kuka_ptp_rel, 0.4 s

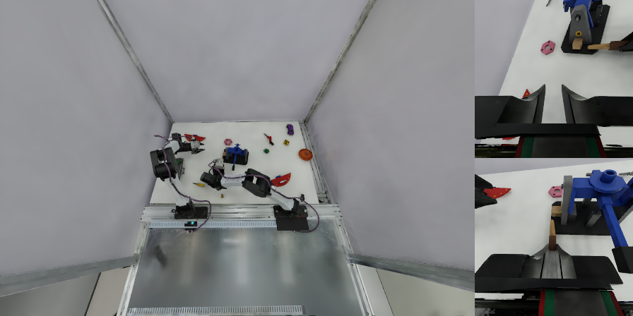R joints 71 138 95 -11 70 54, 309 132 38, 95 -11 -28, -13 -99 -4, 16. L joints 14 119 78 -34 69 96, 445 264 84, 32 -88 -34, -91 -19 -36, 34. Camera -146 2 970, 49 1 -87, -1 -100 -2

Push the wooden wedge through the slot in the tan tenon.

R: PTP_REL {A1 -0.02, A2 -0.19, A3 -0.80, A4 1.70, A5 0.12, A6 -1.03}
R: GRIP(0.0)
L: PTP_REL {A1 -0.08, A2 0.17, A3 0.15, A4 0.15, A5 -0.05, A6 -0.20}
L: GRIP(34.6)
